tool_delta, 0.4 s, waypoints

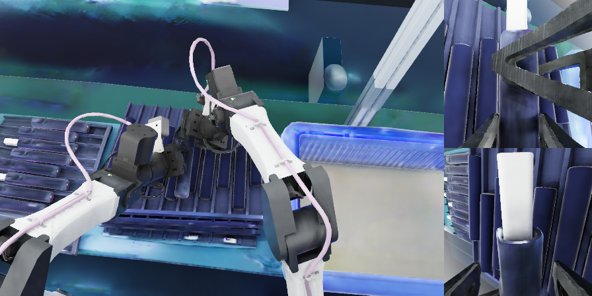R -64 782 425, -58 80 14, 80 59 -5, 57. L -78 779 383, 51 63 59, 81 -58 -7, 30. Camera 1051, 2 89 46, 100 -2 0

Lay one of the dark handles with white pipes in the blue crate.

R502503501498501500483 L500500500500500500470
